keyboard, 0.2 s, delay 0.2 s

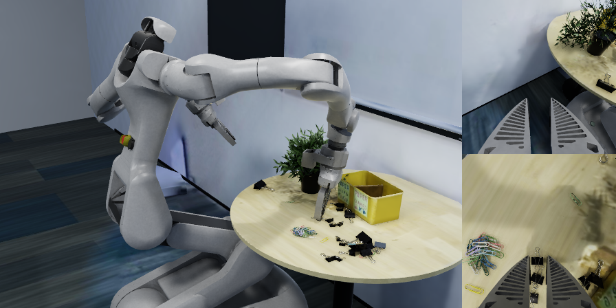R 291 796 1616, -14 99 7, 44 0 90, 31. L 4 707 2103, 65 76 3, 5 0 -100, 40. Base. Camera 819, 0 34 94, 100 0 0

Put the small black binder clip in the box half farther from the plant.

R> f1 x5
